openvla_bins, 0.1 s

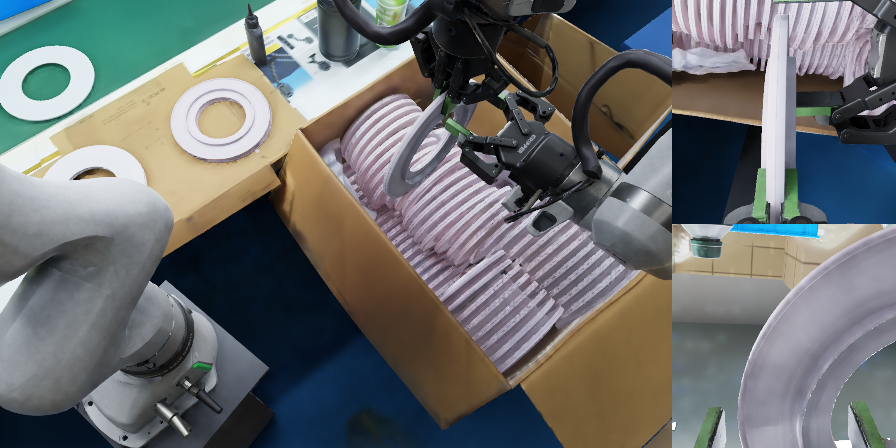R 189 -168 745, -73 -62 29, -68 71 -18, 71. L 141 -158 664, 0 42 91, 72 63 -29, 10. Camera 863, 0 -42 -91

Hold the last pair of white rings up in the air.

128 128 128 128 128 128 201 128 128 128 128 128 128 0
